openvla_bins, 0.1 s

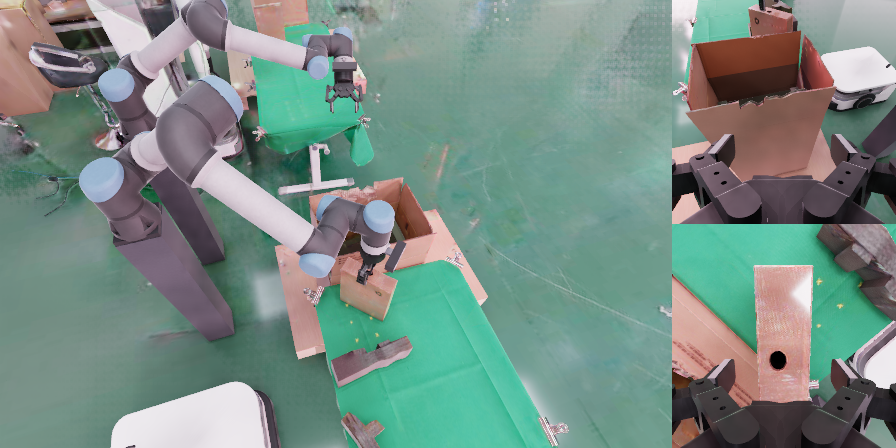R 105 146 1037, 0 59 81, -49 71 -52, 85. L 33 -442 1300, 2 100 7, -100 3 -2, 85. Camera 1187, 0 -59 -80

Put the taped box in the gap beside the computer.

128 138 141 128 128 128 255 128 128 128 128 128 128 255
